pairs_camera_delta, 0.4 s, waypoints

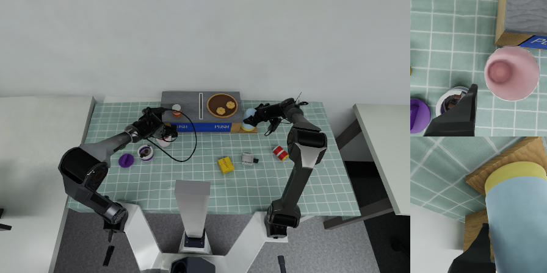R 217 -95 1043, -53 7 84, -60 67 -44, 66. L -189 -12 938, -4 15 99, 100 -7 5, 93. Camera 914, 2 -52 -85

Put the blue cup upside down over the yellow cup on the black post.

R: position x=+2 y=+2 z=+3 rotation rx=+0.6 ry=+0.7 rz=-0.4 grip=+14 | L: position x=-1 y=+0 z=+0 rotation rx=+0.1 ry=+0.0 rz=-0.2 grip=+1
